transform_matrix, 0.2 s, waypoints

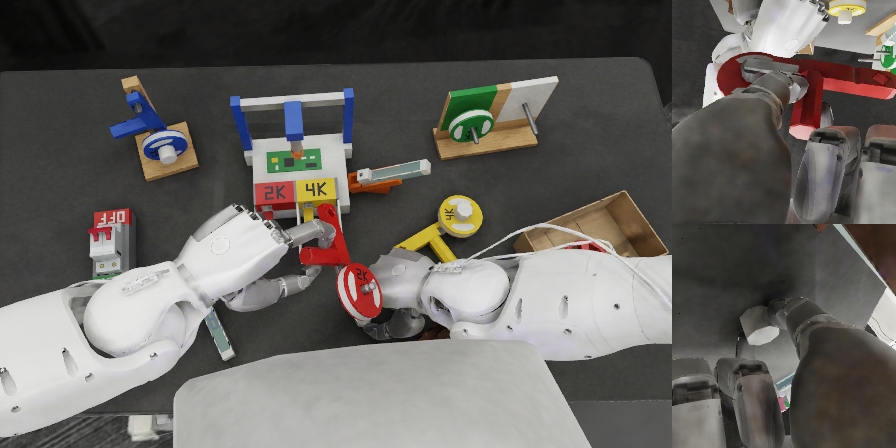R 337 -16 11, -19 29 -94, -84 -55 0, 21, tips -38 -79 197, -36 -108 195, -16 -72 106, 1 -77 95, 21 -84 84. L 372 43 197, 22 -69 -69, 79 -28 54, 17, tips -42 82 195, -41 109 195, -17 71 106, 1 78 96, 18 81 87. Camera 158 26 840, 37 0 -93, -1 -100 0
right matrix: 0.514 -0.837 -0.187 0.337 -0.787 -0.547 0.286 -0.016 -0.342 0.000 -0.940 0.011; gripper: 0.021; thumb: -0.038 -0.079 0.197; index: -0.036 -0.108 0.195; middle: -0.016 -0.072 0.106; ring: 0.001 -0.077 0.095; little: 0.021 -0.084 0.084
left matrix: 0.569 0.793 0.218 0.372 0.663 -0.285 -0.692 0.043 -0.487 0.538 -0.688 0.197; gripper: 0.017; thumb: -0.042 0.082 0.195; index: -0.041 0.109 0.195; middle: -0.017 0.071 0.106; ring: 0.001 0.078 0.096; little: 0.018 0.081 0.087

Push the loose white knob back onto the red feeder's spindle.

right matrix: 0.515 -0.837 -0.185 0.337 -0.786 -0.547 0.287 -0.016 -0.342 -0.002 -0.940 0.026; gripper: 0.011; thumb: -0.038 -0.078 0.198; index: -0.036 -0.107 0.195
left matrix: 0.569 0.793 0.219 0.372 0.663 -0.284 -0.693 0.043 -0.487 0.539 -0.687 0.197; gripper: 0.000; thumb: -0.042 0.081 0.195
